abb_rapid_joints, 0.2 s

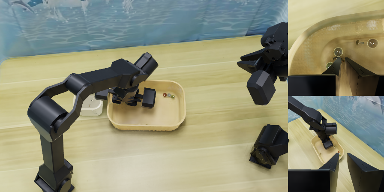R joints -8 48 91 -80 1 0, 120 -186 374, 55 57 -61, 72 -69 1, 13. L joints 1 106 65 -44 -15 -31, 257 85 17, 25 10 -96, -26 -95 -17, 5. Camera -226 89 935, 47 -7 -88, -16 -99 -1
T_ROB_R: MoveAbsJ [-8.4,48.3,91.0,-80.3,1.2,0.4], vmax, fine, tool0;
T_ROB_R: g_MoveTo 12.8;
T_ROB_L: MoveAbsJ [0.9,106.3,65.2,-43.8,-14.6,-31.2], vmax, fine, tool0;
T_ROB_L: g_MoveTo 5.3;

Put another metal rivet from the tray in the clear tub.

T_ROB_R: MoveAbsJ [-8.9,49.5,91.0,-80.3,0.7,0.3], vmax, fine, tool0;
T_ROB_R: g_MoveTo 14.2;
T_ROB_L: MoveAbsJ [1.0,106.1,65.0,-43.5,-14.6,-31.2], vmax, fine, tool0;
T_ROB_L: g_MoveTo 0.0;
